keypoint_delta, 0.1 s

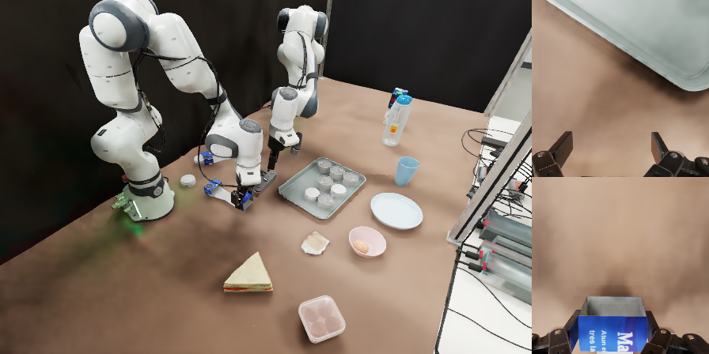R -83 765 780, -12 99 8, -56 0 -83, 70. L 26 743 969, -16 99 4, -19 1 -98, 87. Camera 801, 0 64 77, 100 0 0

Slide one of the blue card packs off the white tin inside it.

R522508468475498470514498541 L462494518506499488487501500
